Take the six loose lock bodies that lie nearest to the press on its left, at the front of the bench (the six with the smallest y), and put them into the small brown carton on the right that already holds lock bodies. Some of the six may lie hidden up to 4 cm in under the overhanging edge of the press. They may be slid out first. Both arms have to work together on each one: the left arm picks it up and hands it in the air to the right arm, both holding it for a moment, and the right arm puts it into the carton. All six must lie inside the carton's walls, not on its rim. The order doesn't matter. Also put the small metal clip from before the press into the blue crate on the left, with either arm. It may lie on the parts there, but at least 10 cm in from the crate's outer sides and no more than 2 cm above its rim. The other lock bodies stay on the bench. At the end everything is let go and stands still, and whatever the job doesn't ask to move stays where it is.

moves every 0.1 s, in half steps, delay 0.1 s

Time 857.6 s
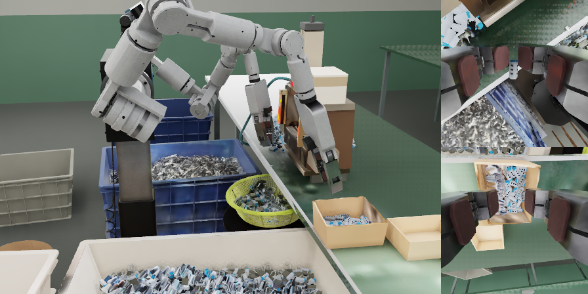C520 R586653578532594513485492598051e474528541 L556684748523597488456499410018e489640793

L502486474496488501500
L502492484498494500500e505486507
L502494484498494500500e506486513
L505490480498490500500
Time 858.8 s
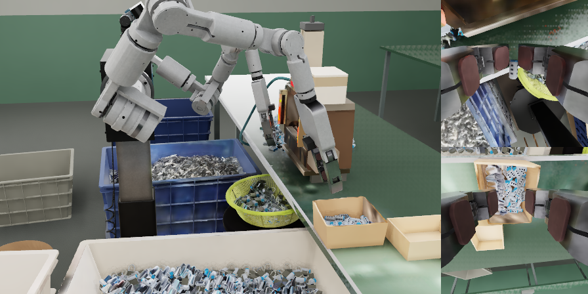C520 R586653578532594513485492598052e474528541 L559678734524596487479492403018e493632787

L506494485498492500500e508480513
L505496493
L503498492500496500500
L506498489498494502500
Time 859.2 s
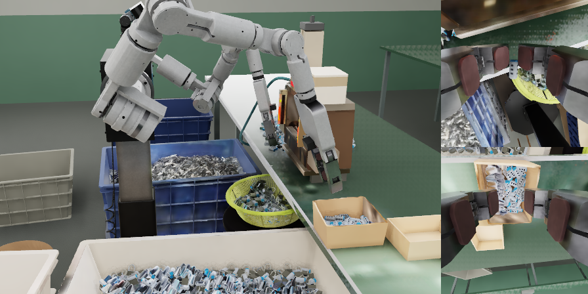C520 R586653578532594513485492598051e474528541 L560677731525596486484490402018e494630788

L506498489e505486507
L503498490498496500500e504484513
L505498495
L505498495500496500500
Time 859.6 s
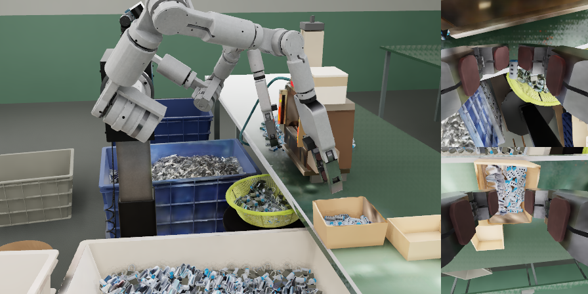C520 R586653578532594513485492598053e474528541 L561676728525596486487488401018e495628788

L505498493
L503498492500498502500
L501498494498496502500e503488510
L501498494e502490514
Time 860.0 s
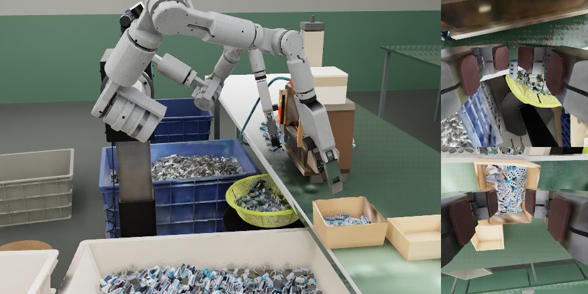C520 R586653578532594513485492598053e474528541 L562676727524596486490488401018e495626787

L504500499
L502500498500498500500
L503498496
L503498496
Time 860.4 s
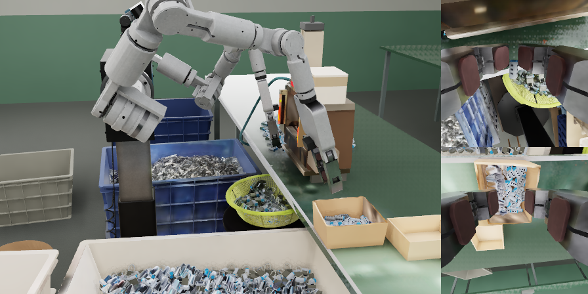C520 R586653578532594513485492598051e474528541 L562676726524596485491487401018e495625788

L503498496500498500500
L501500494
L501500494498498500500e503492510
L503500496e502490512
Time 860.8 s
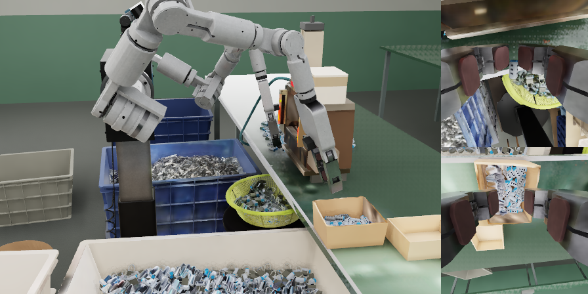C520 R586653578532594513485492598052e474528541 L563676725525596485493487401018e496624788

L502498498500498500500
L503498496
hold
hold
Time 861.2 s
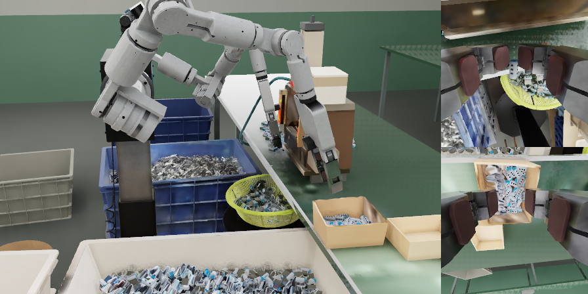C520 R586653578532594513485492598053e474528541 L563676725525596485494486401018e496623789

hold
hold
hold
hold
